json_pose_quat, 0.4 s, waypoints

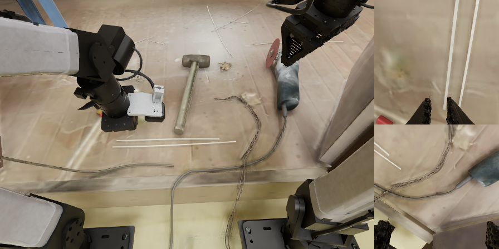R 282 -234 244, 16 12 -98, 60 -80 0, 79. L 262 126 74, 23 -7 -97, -97 -4 -23, 16. Camera -78 -10 483, 63 0 -78, -4 -100 -3
{"right": {"position": [0.282, -0.234, 0.244], "rotation": [0.033, -0.944, -0.312, -0.098], "gripper": 0.079}, "left": {"position": [0.262, 0.126, 0.074], "rotation": [0.056, -0.713, 0.691, -0.108], "gripper": 0.016}}

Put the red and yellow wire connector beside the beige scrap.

{"right": {"rotation": [0.033, -0.945, -0.312, -0.098], "gripper": 0.080}, "left": {"position": [0.296, 0.180, 0.097], "rotation": [0.010, -0.859, 0.491, -0.147], "gripper": 0.056}}
